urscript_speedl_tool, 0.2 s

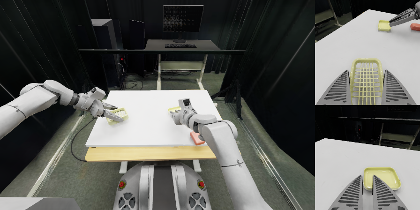R 98 547 554, -23 57 79, 96 0 28, 28. L -233 545 537, 60 73 33, 49 0 -87, 99. Base. Camera 604, 0 66 75, 100 0 0

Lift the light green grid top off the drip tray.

speedl(in_tool([0.004, -0.015, 0.013, 0.03, 0.00, 0.00]), a=5) # right
rq_move(197) # right
speedl(in_tool([-0.047, 0.020, 0.028, -0.02, -0.01, -0.04]), a=5) # left
rq_move(57) # left
set_base([0.000, 0.000, 0.00])
